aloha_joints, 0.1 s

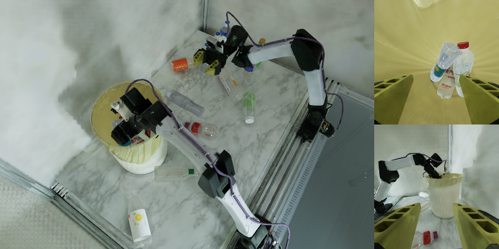R joints 10 118 81 54 -72 19, 472 -82 292, 17 98 9, 98 -17 -4, 57. L joints -7 132 139 -60 -15 0, 575 266 222, 61 18 -77, 2 -98 -20, 81. Camera 128 518 1029, 29 -42 -86, -83 -56 -1
[-0.124, 2.297, 2.423, -1.046, -0.270, -0.009, 0.87, 0.181, 2.059, 1.408, 0.937, -1.253, 0.323, 0.62]

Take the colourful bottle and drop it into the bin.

[-0.127, 2.286, 2.506, -1.177, -0.287, -0.010, 0.87, 0.181, 2.059, 1.408, 0.937, -1.253, 0.323, 0.62]
